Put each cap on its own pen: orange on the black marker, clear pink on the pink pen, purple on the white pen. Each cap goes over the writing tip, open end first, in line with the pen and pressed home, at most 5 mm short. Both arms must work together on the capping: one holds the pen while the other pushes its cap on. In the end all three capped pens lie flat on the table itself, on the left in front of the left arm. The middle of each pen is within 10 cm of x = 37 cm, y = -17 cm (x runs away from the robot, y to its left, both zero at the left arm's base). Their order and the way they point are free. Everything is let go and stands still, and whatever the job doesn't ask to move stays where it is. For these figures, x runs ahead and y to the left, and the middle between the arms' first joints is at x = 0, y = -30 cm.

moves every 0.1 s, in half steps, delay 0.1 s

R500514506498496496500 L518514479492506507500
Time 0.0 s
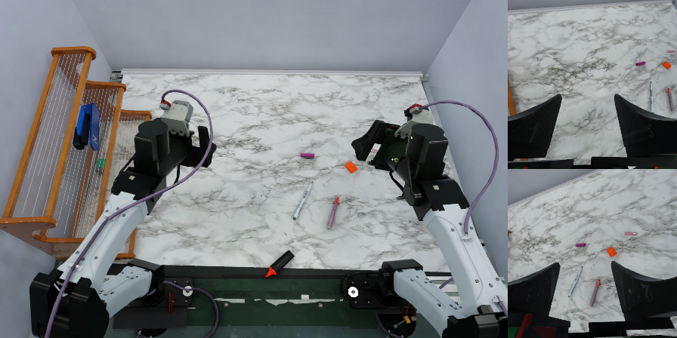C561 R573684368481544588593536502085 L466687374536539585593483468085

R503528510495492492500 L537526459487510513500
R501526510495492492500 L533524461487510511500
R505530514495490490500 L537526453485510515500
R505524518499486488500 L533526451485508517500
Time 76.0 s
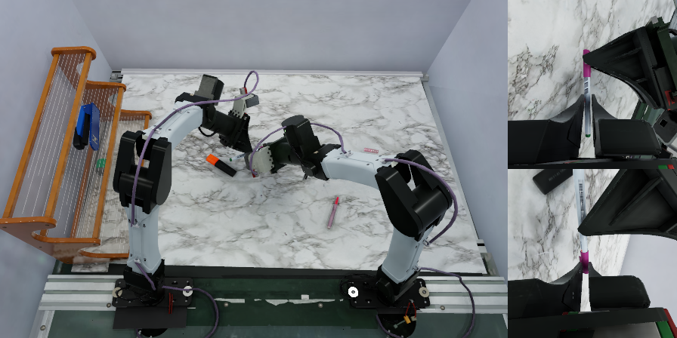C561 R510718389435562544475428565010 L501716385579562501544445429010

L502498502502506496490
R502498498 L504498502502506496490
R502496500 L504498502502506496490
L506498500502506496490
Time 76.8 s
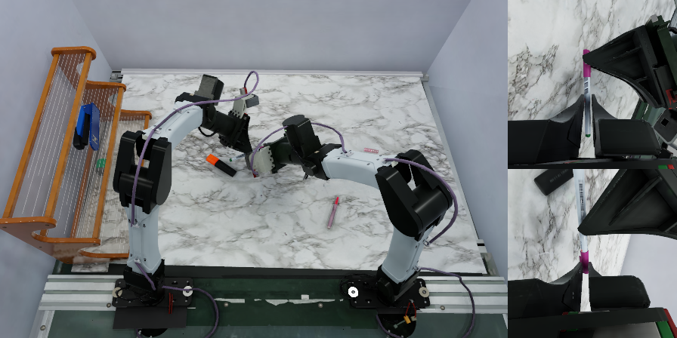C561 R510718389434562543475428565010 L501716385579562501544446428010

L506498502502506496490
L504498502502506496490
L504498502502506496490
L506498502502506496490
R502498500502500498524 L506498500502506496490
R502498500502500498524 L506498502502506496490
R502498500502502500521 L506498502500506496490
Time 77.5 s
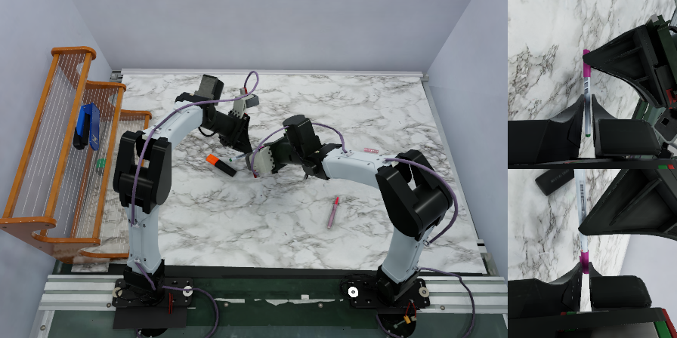C561 R509718388433562541472428564031 L501716385579562501543446427010

R509498507502508498500 L506498500
R511500511502510498500 L506500498
R513502511502512498500 L504504494494504498490
R513502513502512498500 L503506492494504498490
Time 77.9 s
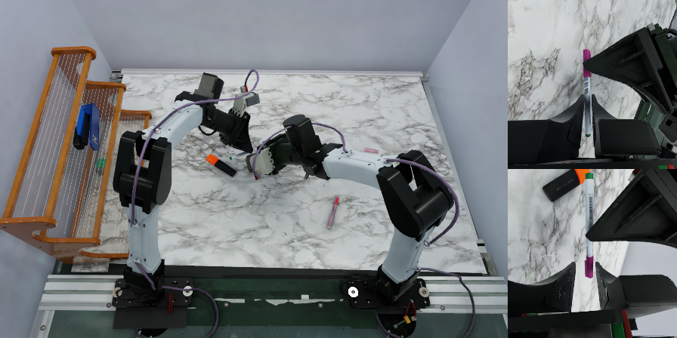C561 R508718387431561539471428563033 L501715386579561502542448426010

R527494510502514496500 L503506492494504498490
R541488507502514496500 L501510490492502499490
R561482506502516496500 L497510488492492501490
R577484504500516496500 L491512487492480505490
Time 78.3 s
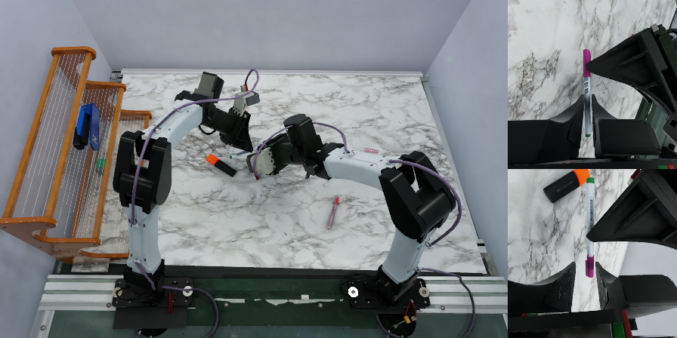C561 R509714386430560539472427562033 L501714386579561503542449425010

R593506505491520493500 L485514481495466508490
R599524507483522489500 L479504482497454514490
R597538507479524488500 L477488494503446516490
R596544503475524486500 L482482503507444516490
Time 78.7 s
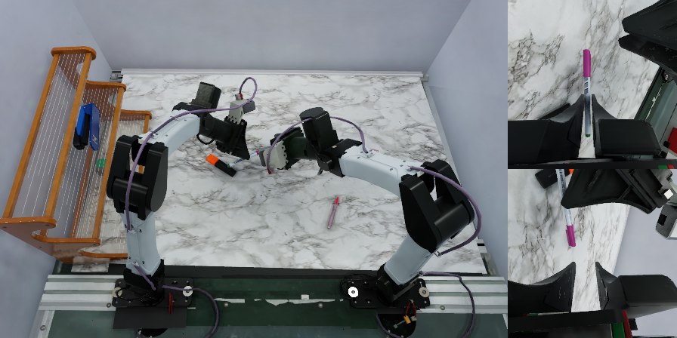C561 R519710387432560541475428564033 L497718382574566513556450435010

R597542505475524486500 L480490503507442516490
R597538505473524486500 L476502500503440516490
R593534509475526488500 L474508500503438516490
R589528513475526488500 L472506502503436516490
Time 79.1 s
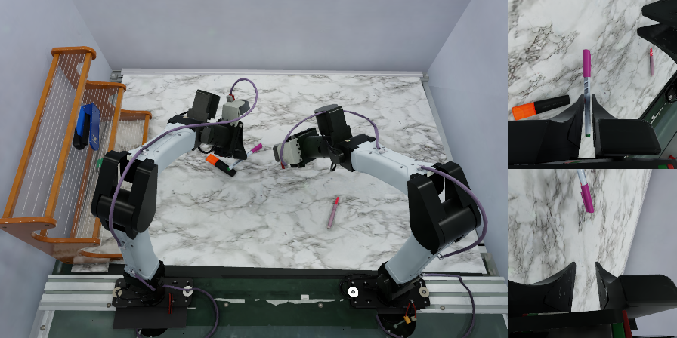C561 R531714387437568538477437574033 L494717381563571531574457448011

R586518518479526490506 L470504502505436516490
R584514522479524490506 L468502502505434516490
R584520520477524488506 L466502503505434518490
R583526516475524488500 L464502503505434518490
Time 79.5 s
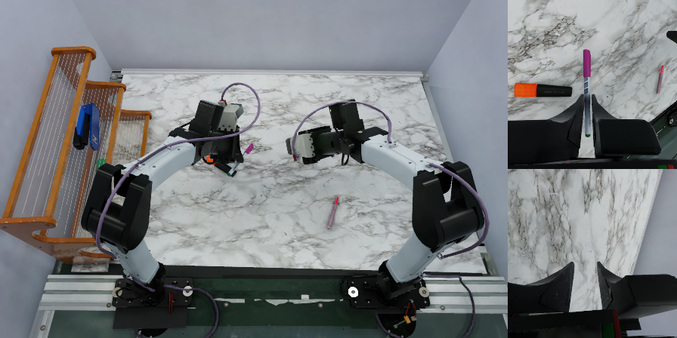C561 R541714389441572536481444581039 L491718380546575547588465468011

R581536514473524488500 L462504501507434518490
R583548510471524486500 L458508497507432518490
R583556510469524486500 L456508495507432518490
R583556510467524484500 L454506495507432518490
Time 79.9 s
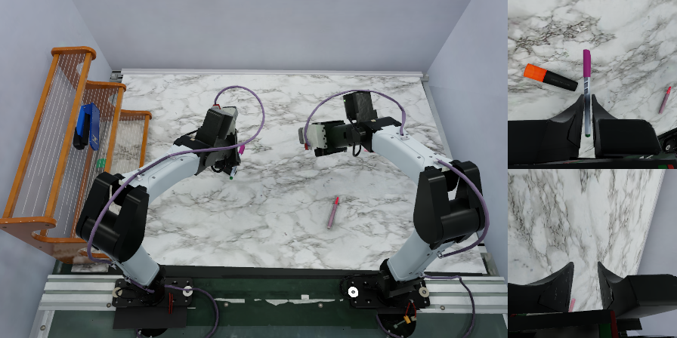C561 R550713391445576535487451586040 L488718378527577558596474491011

R581552510469524486500 L451506492505432518490
R581550510469524486500 L447510486503430520490
R583552506467524486506 L445512482504430522490
R583554504467522486506 L443508484506430522490
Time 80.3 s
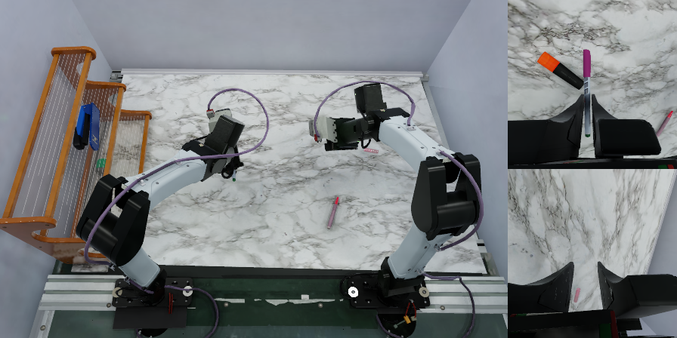C561 R560715393449580531492460591041 L485718377505576564597481515011

R583554504467522486505 L443506488506430524490
R582554500465522485500 L443504492508430523490
R582552500465522485500 L445508492508432525490
R584552498465522485500 L443514484506432528490
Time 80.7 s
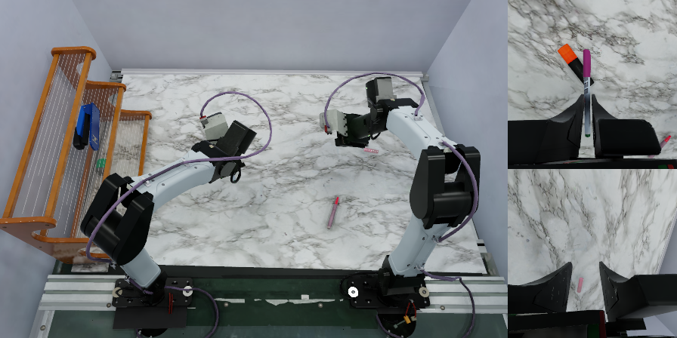C561 R568717396452584526498469595045 L481718375483575564590486540011

R588554496465522485500 L438516480504432530490
R590556493463524485500 L438514480506432530490
R590556491463524483500 L434520479506434532490
R588556492463522483500 L432524475506436534490
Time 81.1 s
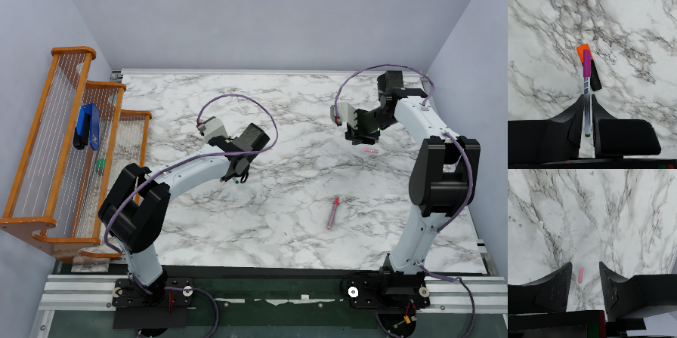C561 R577719398455586522505478597045 L478720374460573556577492564011

R583554486465520483500 L434534477504446534490
R577552484467520482500 L438538480506456530490
R571550481469518482500 L445536484506466528490
R561548481471516482500 L453526489506474526490
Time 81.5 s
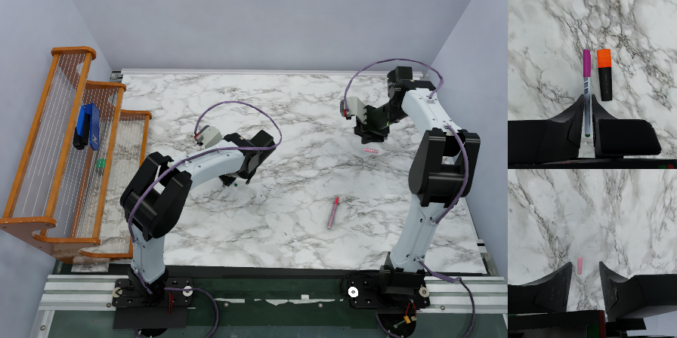C561 R584721399457589517510486598045 L473727371444569546561497579011

R557548482473514482500 L460520495506482524490
R557548482473514484500 L464516499505490520490
R557548482473514484500 L468512498505494520490
R557546482475514484500 L468514498503496520490
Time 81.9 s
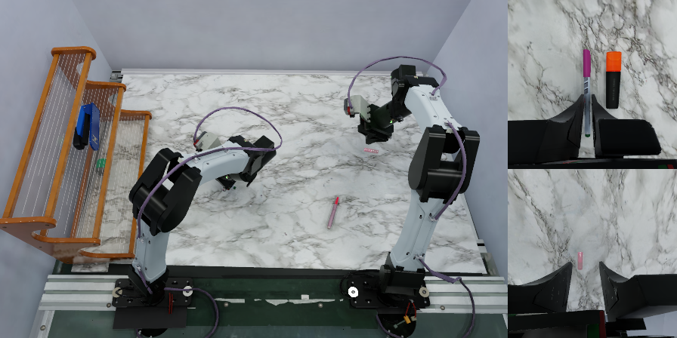C561 R588722400458590514513491599045 L472730371441568543556497583011

R555546482475514484500 L468520498503498520490
R553546480475512484500 L466524497501498520490
R549544482477512484500 L466522495501498520490
R545544481477510484500 L465518493499498520490
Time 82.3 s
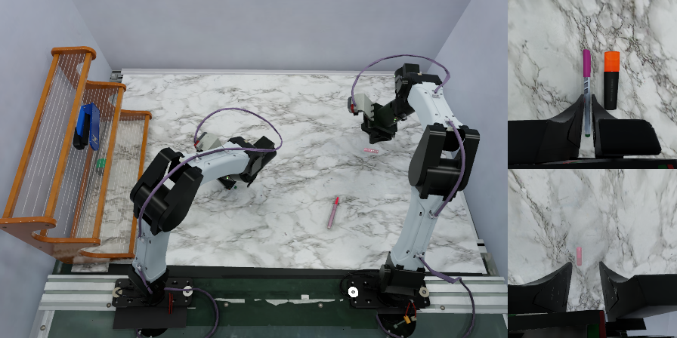C561 R590722400459590512515493599045 L473731372441568544556495583011

R539542479479510484500 L463514493500498522490
R537542479481510485500 L463512491500498522490
R537542479481510485500 L463512491498498522490
R535542479481510485500 L463510489498498522490
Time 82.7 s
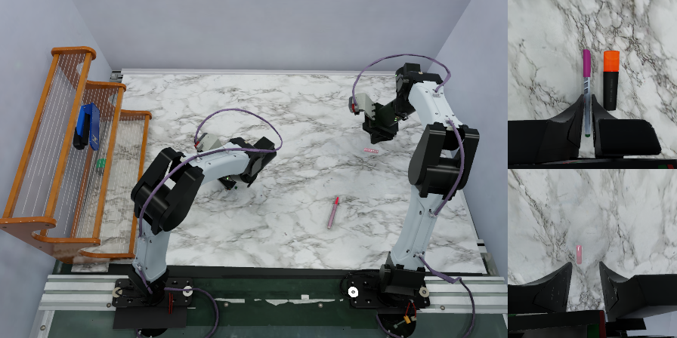C561 R591722400459591511515495599045 L473732372441568544556495583011

R535542481481510485500 L463510491498498522490
R535542481481510485500 L463510491500498522490
R535542481481510485500 L463510491500498522490
R535542481481510485500 L463508491500498522490
R535542481483510485500 L463508489498498522490
R533538484483508487500 L463510489498498522490
R531528484487508487500 L463510489498498522490
R529526484487508489500 L463508489498498522490
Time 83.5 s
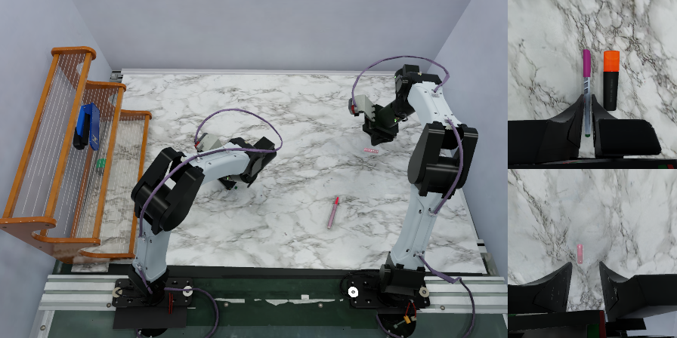C561 R592724400461591509515497599045 L473732372441568544556495583011

R527526486487508489500 L463508491498498522490
R527526486487508489500 L463508491500498522490
R527526486487508489500 L463508489500498522490
R527526486487508489500 L463508491499498520490
R525526486487508489500 L463508489497498520490
R527526488489508489500 L463508489498498522490
R523524488489506491500 L463508489498498522490
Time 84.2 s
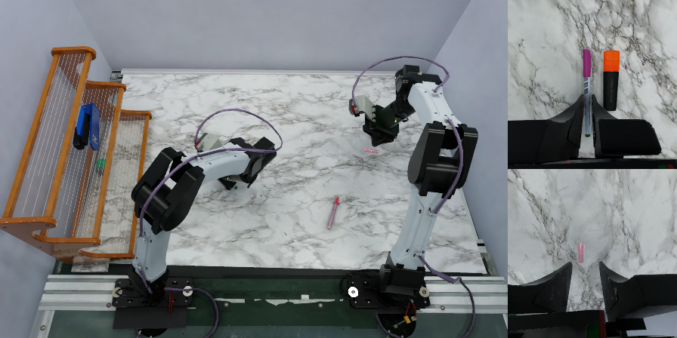C561 R593725399462592508516498599045 L473732372441568544556495583011

R519518491491506491500 L463508489498498522490
R517518491491506493500 L463508489498498522490
R517518491491506493500 L463508489498498522490
R515518491491506493500 L463508489498498522490
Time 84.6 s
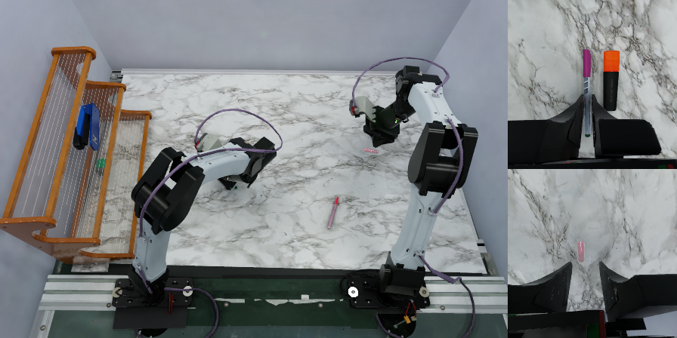C561 R593725399462592508516498599045 L473732372441567544556495583011

R515518491491504493500 L465506489497498520490
R515518491491504493500 L471502490499498516490
R515518491491504493500 L482498495501500510490
R515516491493504492500 L488496499
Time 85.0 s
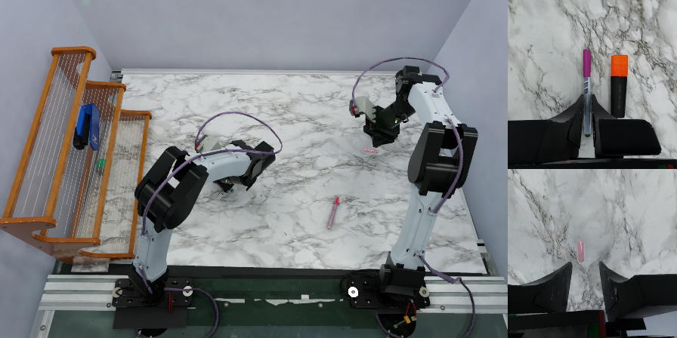C561 R593725399462592508517499599045 L469733371436563543556500583011

R516516493493504492500 L490496499
R514514493494504494500 L492496499
R514514493494504494500 L494496500
R512512493494504494500 L494496500
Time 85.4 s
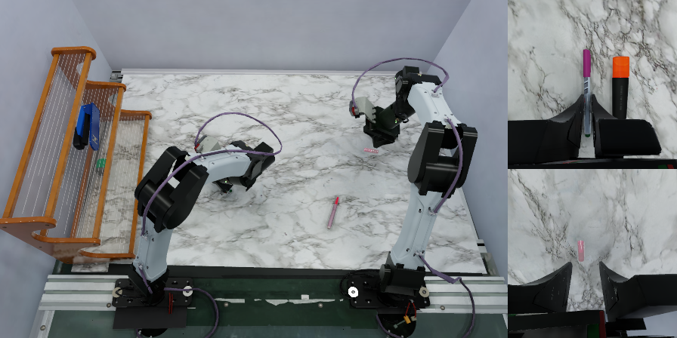C561 R594726399463593507517499599045 L469734371435563543556500583011

R512510493496504494500 L494496500
R512510495496504496500 L494496500
R510510495496504496500 L496496500
R510510493496504496500 L496494500500500502519
R510510493496504496500 L496494500500500502519
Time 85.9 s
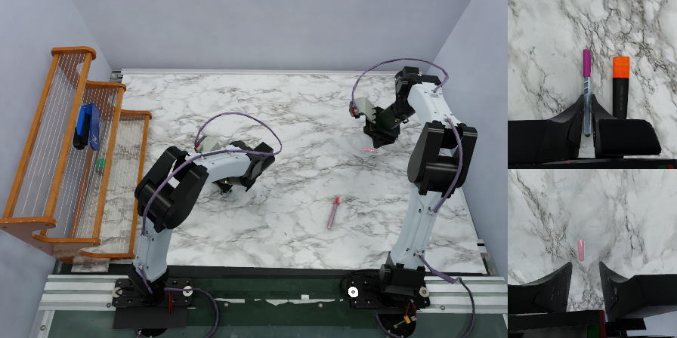C561 R594726399464593507517499599045 L469734371435563543556500583011

R510510493494504496500 L494474500500500502518
R510510493494504496500 L494456500
R510510493494504496500 L498412500
R510508493496504496500 L506372504502502498500
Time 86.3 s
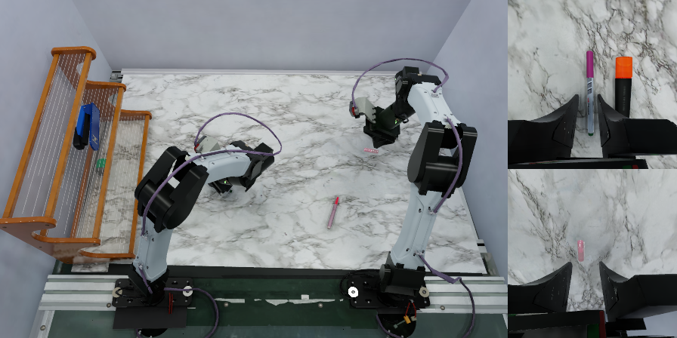C561 R594726399464593507517499599045 L468733370434562541556504583029

R510508495496504496500 L538372499504514494500
R510508495496504496500 L561392485499526492500
R508508495 L562428473496530494500
R508508495 L578458468490538495500
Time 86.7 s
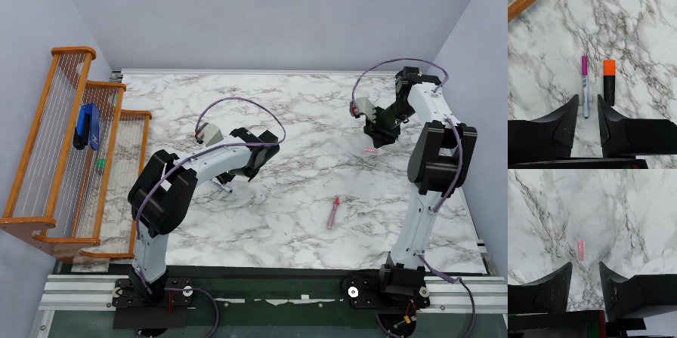C561 R595727399464593507518500598045 L474719370438563547561501579029

R508506495 L584472472487540493500
R508506495 L581472478489536489500
R506506496 L593476479489538485500
R506506496 L603482480489540483500
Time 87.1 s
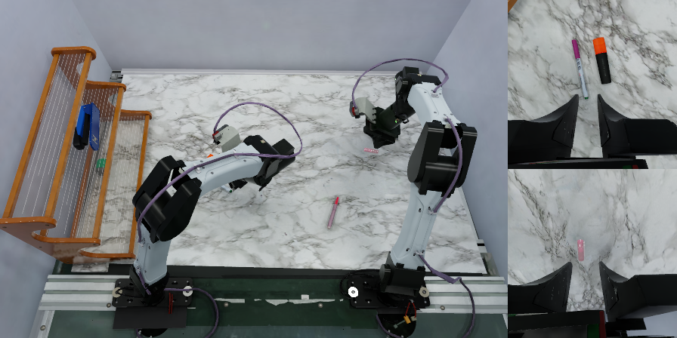C561 R595727399464593507518500598045 L484718366446565553574506567029

R506506496 L597484483491538483500
R506506496 L605488482491540481505
R506506496 L609496480489542483505
R506506496 L603496482489538483500
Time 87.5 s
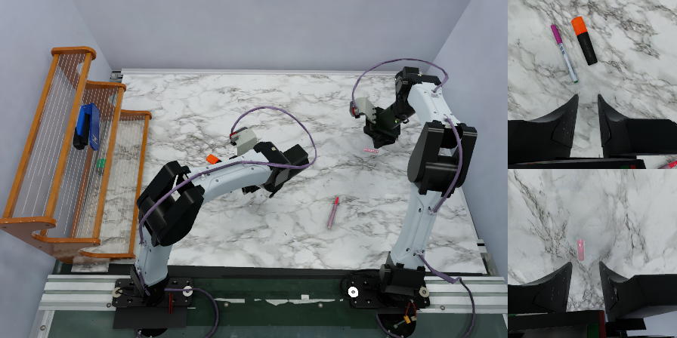C561 R595727399465593507518500598045 L495718363458569558584506554033

R504506498 L611500482489542483500
R504504498 L613506480487542485500
R502504498 L603506480487540485500
L611506480487542485505
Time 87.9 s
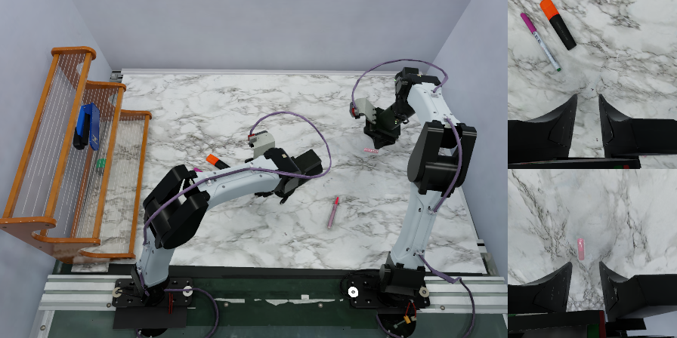C561 R595727398466594506519501598045 L507719360470574561592506538033

L615504477487544483505
L609500480489542485500
L615502475489544483500
L616502473489546483500
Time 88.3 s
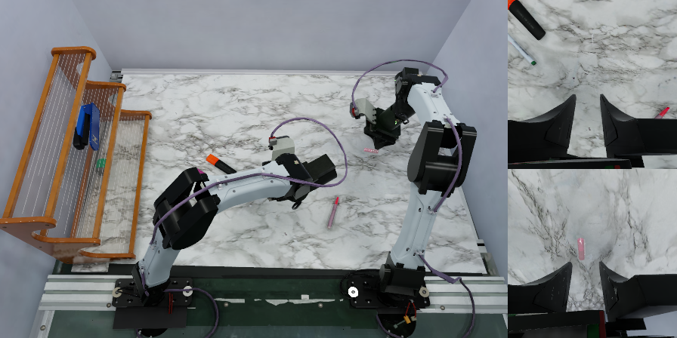C561 R595727398466594506519501598045 L519722357482577561597505522038

L611500478489542483500
L617500475489544483500
L620500473489546483500
L613498476489544483500
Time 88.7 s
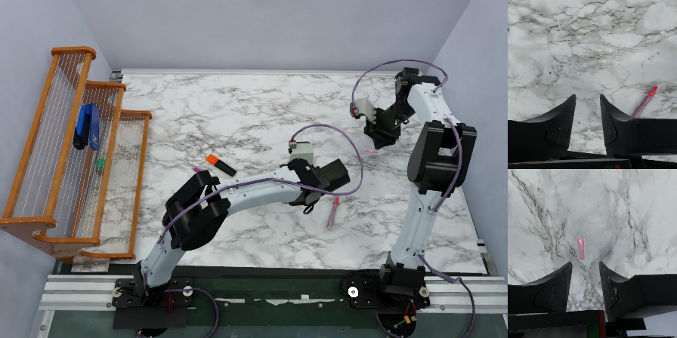C561 R595727398466594506519501598045 L531724354494581558600503505038

L616498471489546481500
L614496472489546481500
L612492474489544481500
L593488477493536482500
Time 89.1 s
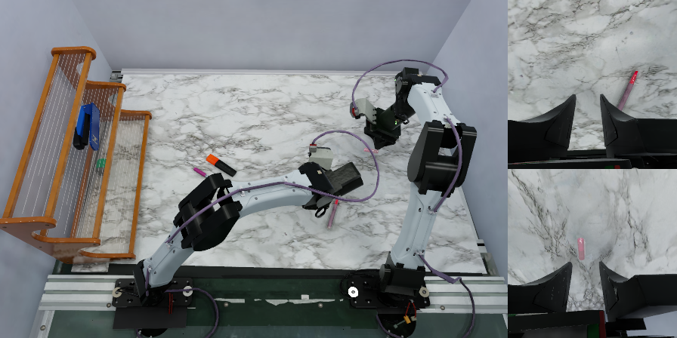C561 R596727398466594506519501598045 L543727351506584554599500488038

L583486478493532484500
L573486479493528484500
L575484482495526484500
L567486481495526484500
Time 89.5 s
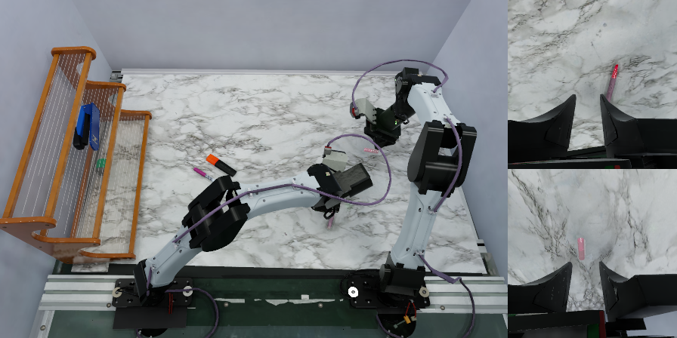C561 R596727398466594506519501598045 L550728349513585551598498478038

L561486481495524486500
L559484484495522484500
L561480485497520484500
L559480486497520484500
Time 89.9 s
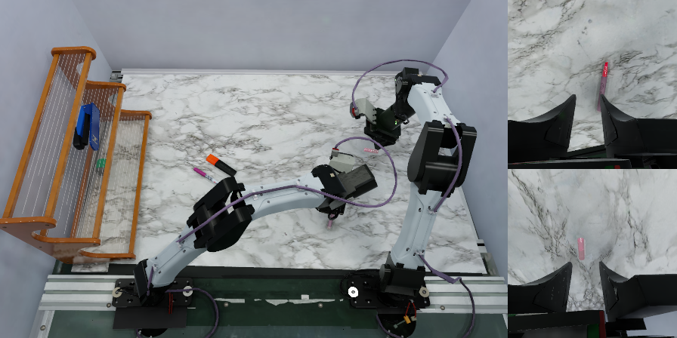C561 R596727398466594506519501598045 L553729348516586548596497473038

L559480484497520484500
L553480484497518484500
L545480487497516486500
L541480489497514486500
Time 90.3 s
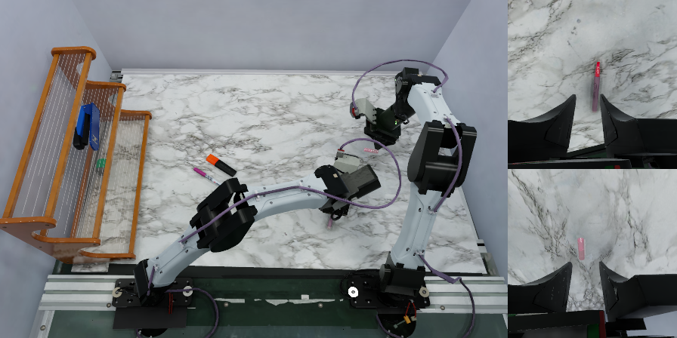C561 R596727398466594506519501598045 L555729347518587547595496469038

L539478491497512486500
L537478491499510486500
L537478491499510486500
L535480491499510486500
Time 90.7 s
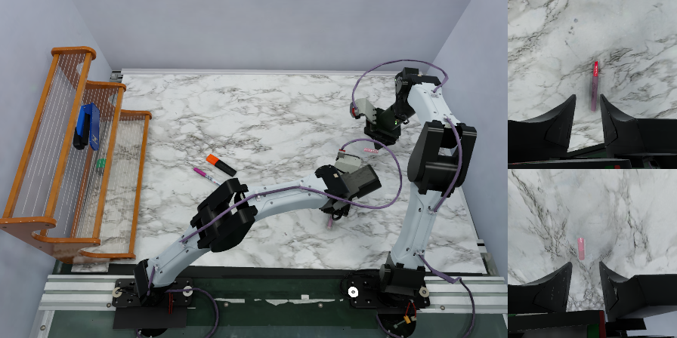C561 R596727398466594506519501598045 L556729347519587546595496469038

L535478491499510486500
L535478491499510486500
L535478491499510486500
L535480491499510486500
L535478491499510486500
L534480494499510488500
L532480494499508488500
L532480496499508488500
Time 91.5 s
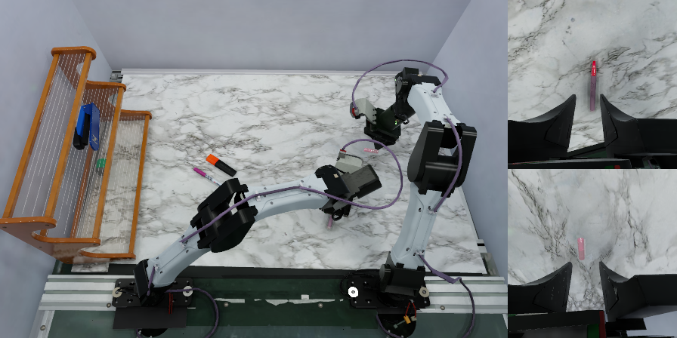C561 R596727398466594506519501598045 L557729347521587546594495467038

L530482496499506488500
L528484496499506490500
L528484496499506490500
L528484496499506490500
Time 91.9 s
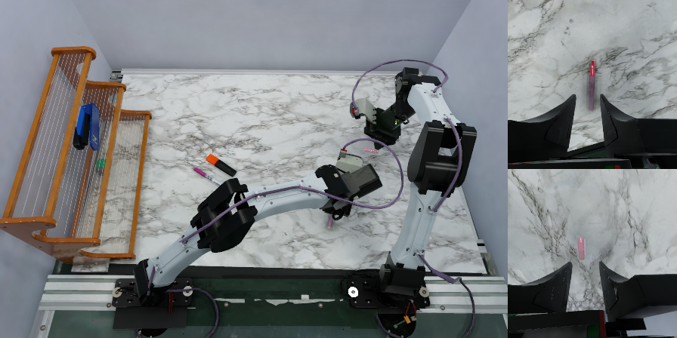C561 R596727398466594506519501598045 L557729347521586545594494467038

L524486494499506490500
L524486494499506492500
L524488494499506492500
L524486494499506492500
L522486494499506492500
L522488494499506492500
L522488494499506492500
R496502496499500492500 L522488494499506492500
R494504494497500484500 L522488494499506492500
R489506489496500472500 L513492485499506492500
R487508481491500465500 L503496480499506492500
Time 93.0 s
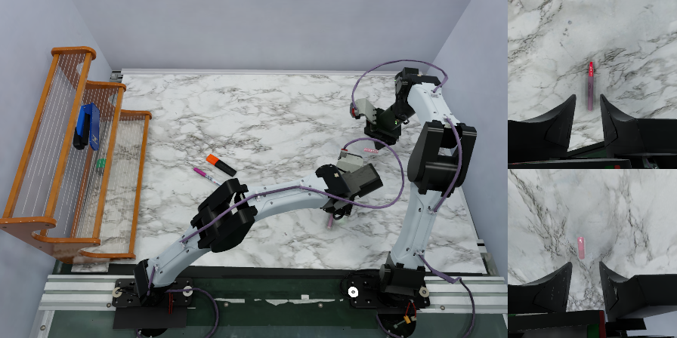C561 R596728398469595505520501598045 L558728347522586545594493467038

R487520483494500470500 L501510482499504492500
R495524492498500478500 L497516486500504494500
R508518497503502486500 L508488495501502490500
R512520501505504490500 L514480503503502486500
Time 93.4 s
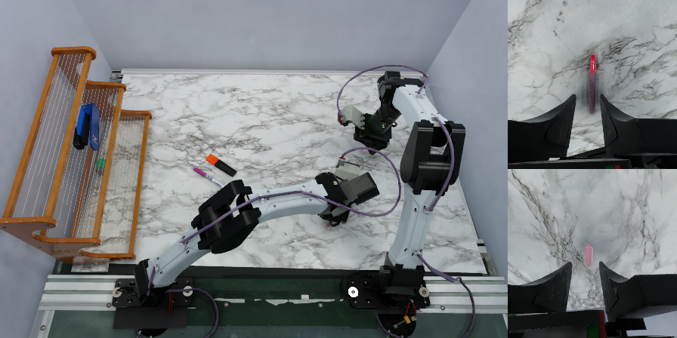C561 R592732395478598499517504598045 L556735344521588543594495465038

R508520503505502492500 L514484501503502488500
R508522503503502492500 L508490499503502490500
R506516504504502494500 L506490500501502492500
R506518504504502494500 L504496498501502492500
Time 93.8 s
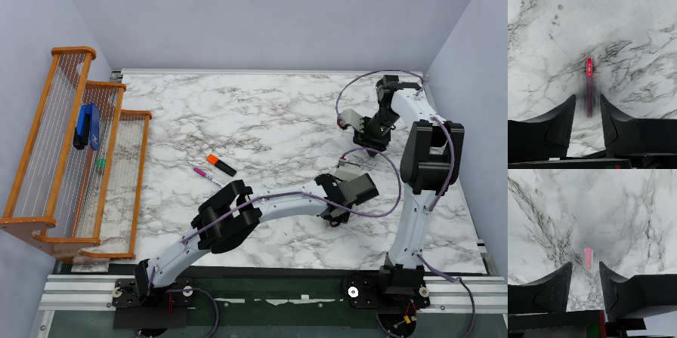C561 R593734396480598501518503598045 L558736344523586544593493465038

R504524500 L502502498502500494500
R504528498 L500508498
R504528498 L500510498
R504524498 L498510496
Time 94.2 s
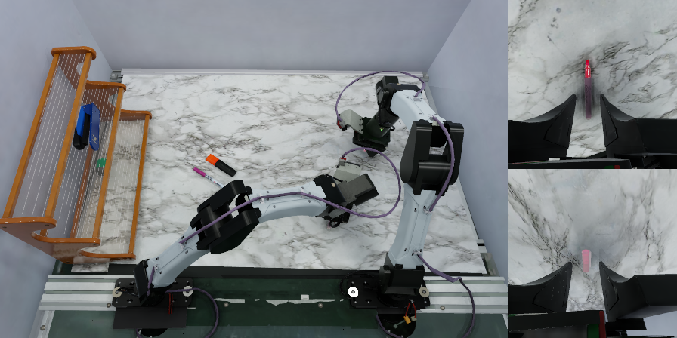C561 R593736396480598502518501598045 L559735345525585545593491465038

R504520496 L496512494
R504518496 L494512494
R504518494 L494512494
R504518494 L494512494
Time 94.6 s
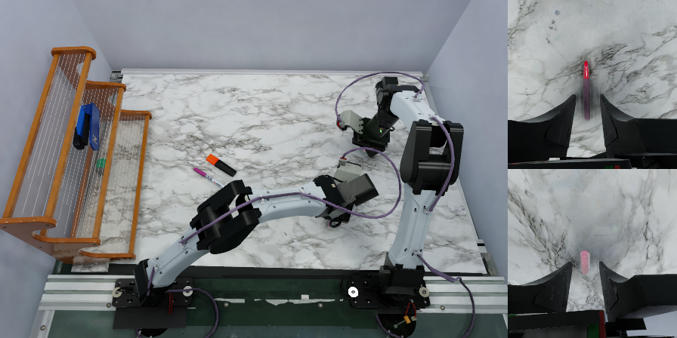C561 R593736397480598503518501598045 L559735345526585546593491465038

R504518494 L492512495
R503518492 L492512495
R503518492 L492512495
R503518492 L491512493
R503516492 L491512493
R504516494 L492512495
R504514494 L492512495
R502512496 L492512495
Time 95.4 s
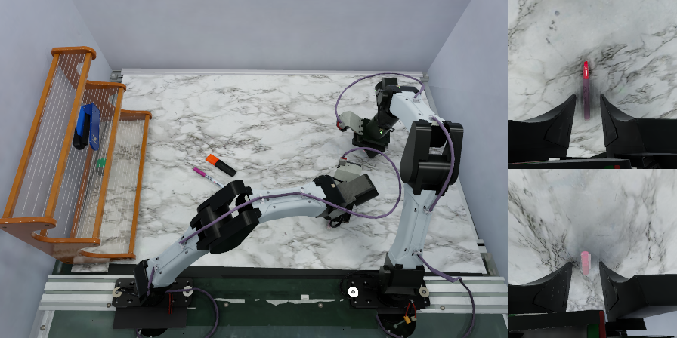C561 R593737396481598503518501598045 L559735345526585546593491465038

R502512496 L492512495
R502512496 L492512495
R502512496 L492512495
R502512496 L492512495
R502512496 L491512493
R502512494 L491512493
R500512496 L492512495
R500512496 L492512495
R502510496 L492512495
R502508498 L491512493
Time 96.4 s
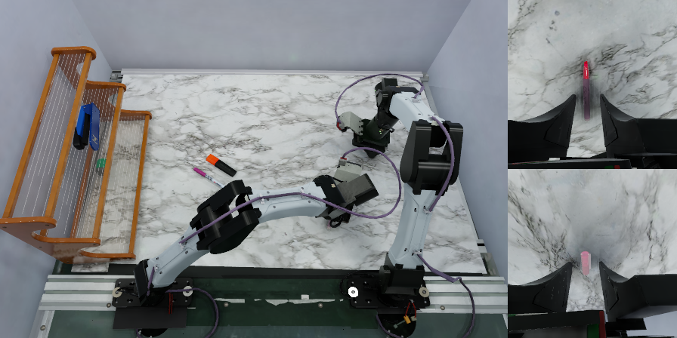C561 R594737396481598503518501598045 L559735345526585546593491465038

R502508498 L492512495
R500506496498500498480 L492512495496500500483
R502502496498500498480 L492514495496500500483
R502502496498500498460 L491512493496500500465
R502502496498500498473 L493512492496500500477
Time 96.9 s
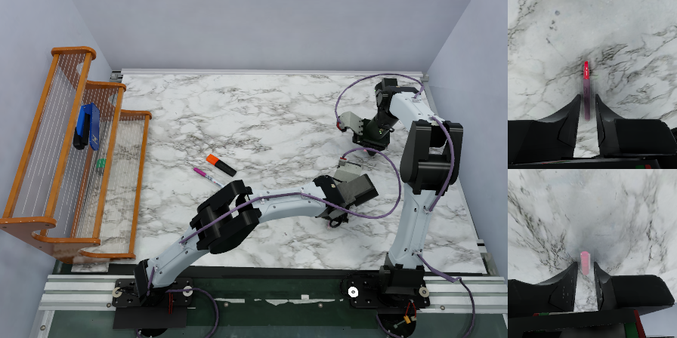C561 R594737396481598503518501598017 L559736345526585546593491465013

R500502496498500498483 L494510494496500500487
R500504494498500498489 L492510495496500500490
R500502496498500498489 L494510494496500500490
R502502496498500498489 L493510492496500500490
R500484494 L491494493
R500466494 L491478493
R491438487506494502490 L487442493494502498490
